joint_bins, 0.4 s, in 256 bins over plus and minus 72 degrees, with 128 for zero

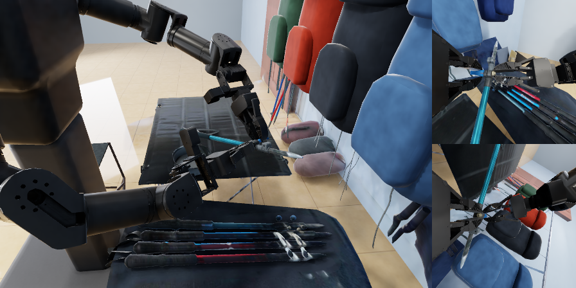R joints -22 -29 54 -73 4 -21 -14, 533 -31 190, 79 61 1, 49 -65 58, 13. L joints -69 31 -87 -63 -20 -26 -21, 580 8 195, 33 -69 -64, -38 53 -76, 18. Camera 384 -659 627, 7 83 -56, 100 -8 0

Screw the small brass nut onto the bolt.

140 138 113 123 54 131 168 0 128 128 128 128 128 128 128 0
